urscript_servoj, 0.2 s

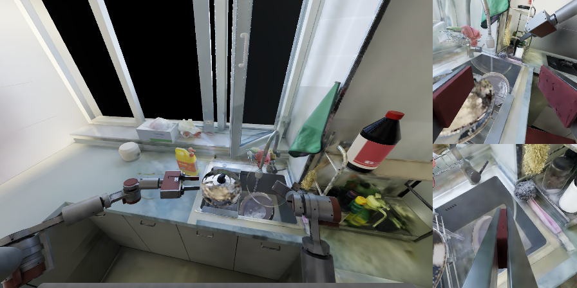R joints 108 -104 -93 -115 -35 88 31, 486 -340 436, 64 -37 -67, -62 -77 -17, 0. L joints -118 -57 149 -86 47 -37 -91, 513 115 477, 14 -98 -17, -97 -17 17, 62. Torso joints 234. Base. Camera 55 0 1034, 82 2 -58, 1 -100 -3
servoj([1.8806, -1.8112, -1.6181, -2.0134, -0.6177, 1.5362, 0.5480]) # right
rq_move(255) # right
servoj([-2.0551, -0.9963, 2.6083, -1.4968, 0.8204, -0.6421, -1.5845]) # left
rq_move(67) # left
set_torso([0.234])
set_base([0.000, 0.000, 0.0000])

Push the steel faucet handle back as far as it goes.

servoj([1.9256, -1.8024, -1.6289, -1.9899, -0.6279, 1.5814, 0.6496]) # right
rq_move(66) # left
set_base([0.000, 0.000, -0.0004])
